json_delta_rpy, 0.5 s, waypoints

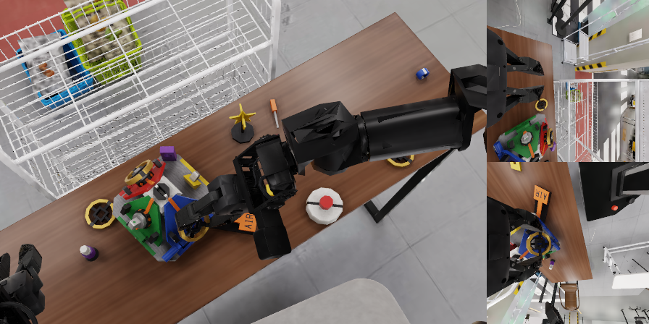R 391 16 165, 12 58 -80, 21 78 59, 64. L 486 302 238, 71 -4 -70, -4 -100 1, 26. Camera 152 51 1089, 31 -18 -93, -51 -86 0

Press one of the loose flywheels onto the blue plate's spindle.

{"right": {"position": {"x": 5.6, "y": 1.3, "z": -3.9}, "rotation": {"roll": -0.9, "pitch": 0.6, "yaw": 0.0}, "grip": 0.49}, "left": {"position": {"x": -0.1, "y": -0.2, "z": 0.0}, "rotation": {"roll": -0.1, "pitch": -0.1, "yaw": 0.2}, "grip": 0.27}}
